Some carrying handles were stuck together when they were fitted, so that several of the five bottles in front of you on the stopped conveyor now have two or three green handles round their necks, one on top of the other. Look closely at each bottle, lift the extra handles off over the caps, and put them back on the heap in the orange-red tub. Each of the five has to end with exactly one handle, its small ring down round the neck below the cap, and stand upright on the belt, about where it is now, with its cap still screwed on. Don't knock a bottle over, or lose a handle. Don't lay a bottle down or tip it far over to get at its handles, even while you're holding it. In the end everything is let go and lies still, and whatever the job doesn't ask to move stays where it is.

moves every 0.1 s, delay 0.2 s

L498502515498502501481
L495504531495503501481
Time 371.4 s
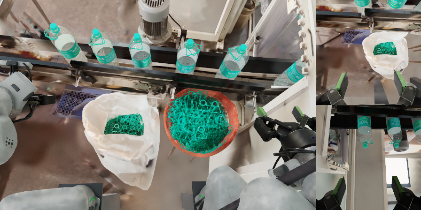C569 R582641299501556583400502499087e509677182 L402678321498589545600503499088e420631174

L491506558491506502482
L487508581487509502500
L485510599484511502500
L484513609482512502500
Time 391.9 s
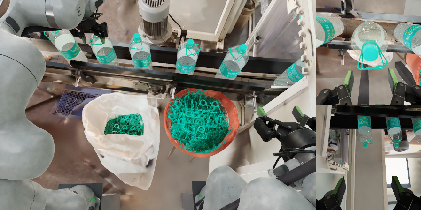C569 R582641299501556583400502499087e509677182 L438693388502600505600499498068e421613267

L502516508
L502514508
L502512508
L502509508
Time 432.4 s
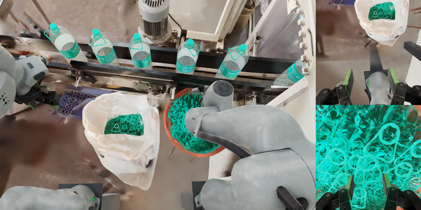C569 R558759326500600500595500531056e565607251 L406684315500600500600500497069e406616195

hold
hold
R500497500500500500514
R500495500500500500512
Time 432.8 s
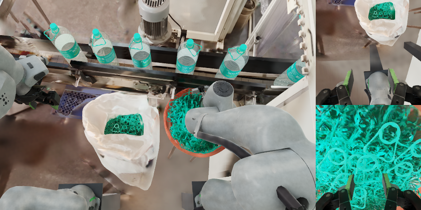C569 R558759326500600500595500531056e565607251 L406684315500600500600500497069e406616195

R502483498500500500512
R504470497
R511449490
R516431485
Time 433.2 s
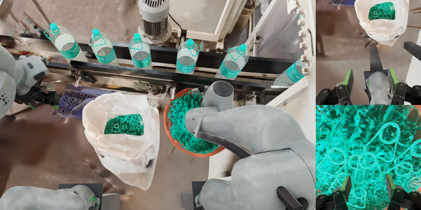C569 R558759326500600499595500530068e564607247 L406684315500600500600500497069e406616195

R522416476
R525409468503498501500
R527409460503498502500
R528414454504497503500
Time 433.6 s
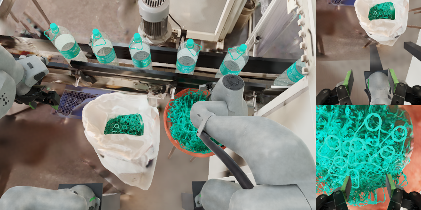C569 R567741322502600497596499528068e561607229 L406684315500600500600500497069e406616195

R529419452504497503500
R532423451504496502500
R532432455503496502500
R529439460503496502500
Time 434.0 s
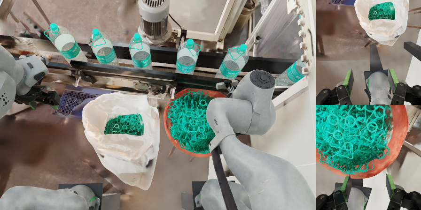C569 R577717310502600497596499527068e556615201 L406684315500600500600500497069e406616195

R521450470502496502500
R515460477501496502500
R507473485501496502500
R501483490500495502500
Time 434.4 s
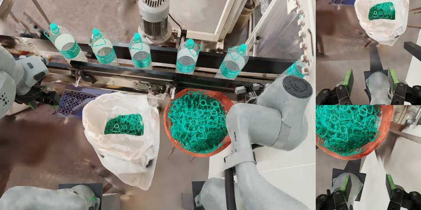C569 R586702301502600499596498526068e552624187 L406684315500600500600500497069e406616195

R498489493500495502500
R497491494500495502500
R496491494500495502500
R496491495500495502500
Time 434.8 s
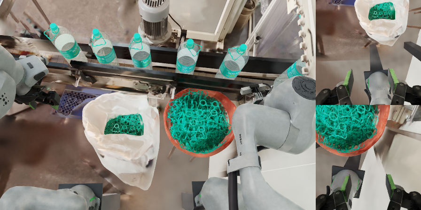C569 R588700300502600499596498526068e551626185 L406684315500600500600500497069e406616195

R497491496501496502500
R497493497501498502500
R497496498
R497499499
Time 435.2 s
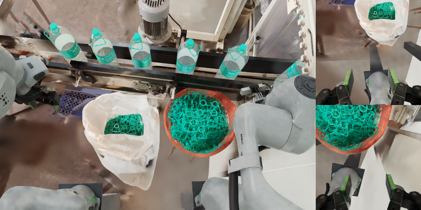C569 R587698298501600499595499530068e551626185 L406684315500600500600500497069e406616195

R497501500
R497502501
R497503501
R497503501
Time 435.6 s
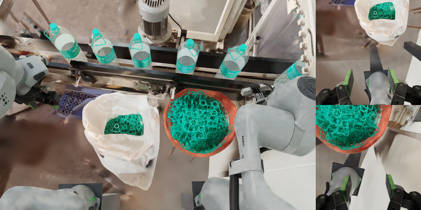C569 R587697298501600500595499530068e551627184 L406684315500600500600500497069e406616195

R498503501
R499503501
R500502501
hold
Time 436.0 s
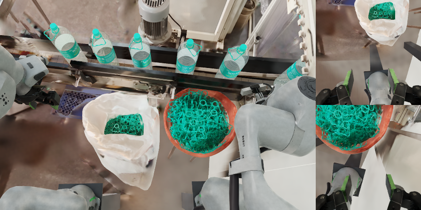C569 R587697298500600500595500530068e551627184 L406684315500600500600500497069e406616195

hold
hold
hold
hold
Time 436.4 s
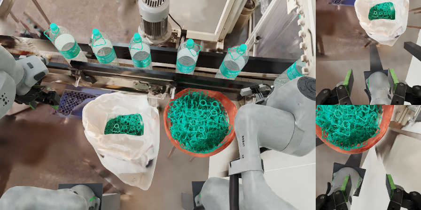C569 R587698298500600499595501530068e551627184 L406684315500600500600500497069e406616195

hold
hold
hold
hold
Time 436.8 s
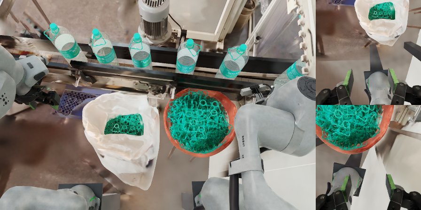C569 R587698298500600499595501530068e551627184 L406684315500600500600500497069e406616195

hold
hold
hold
hold
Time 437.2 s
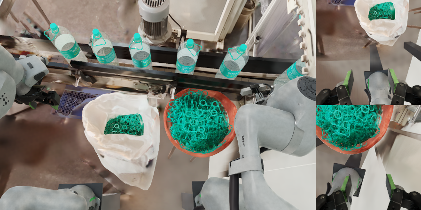C569 R587698298500600500595500530068e551627184 L406684315500600500600500497069e406616195

done
